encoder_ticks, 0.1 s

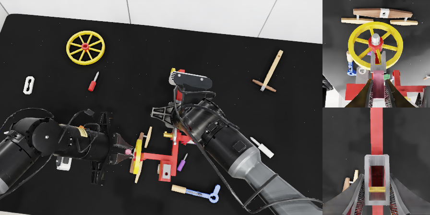R joints 43 104 -87 -12 55 50, 347 -28 136, 39 16 -91, 0 -98 -18, 23. L joints -26 79 -57 -35 54 -95, 244 84 148, 12 -57 -81, 99 0 14, 11. Camera 103 -8 800, 36 3 -93, 9 -100 0
2534,3229,1060,1915,2677,2620,23,1751,2943,1397,1652,2659,966,11

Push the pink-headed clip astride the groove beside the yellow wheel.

2534,3229,1060,1915,2677,2620,0,1745,2951,1404,1641,2649,974,0
